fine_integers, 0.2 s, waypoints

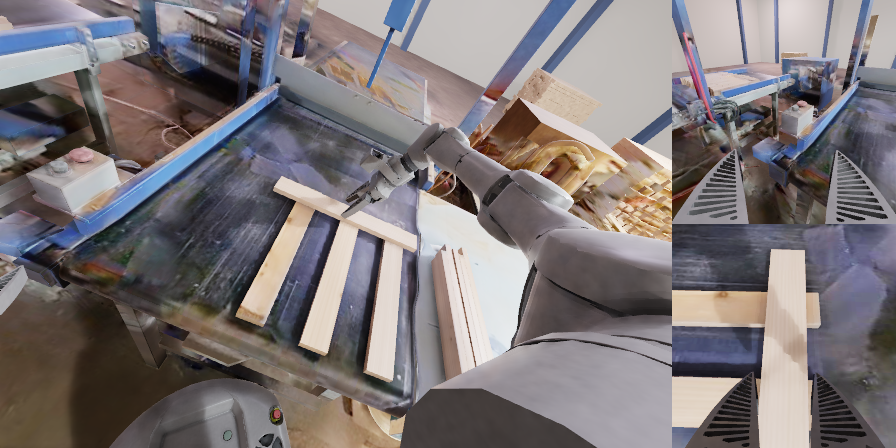R 583 -474 45, 21 31 -93, 82 -57 0, 72. L 350 253 195, 93 -2 -38, -2 -100 0, 119. Base. Head -29 51. Camera 68 -4 613, 54 -48 -69, -35 -87 33
58335,-47415,4502,-25875,-13592,-5039,7226,34977,25266,19455,25950,-235,17458,11893,0,0,0,-5003,8850

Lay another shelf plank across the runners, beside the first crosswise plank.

57910,-47418,7953,-25879,-13458,-5134,7295,34977,25266,19456,25954,-234,17449,11893,-1,0,-4,-5003,8844
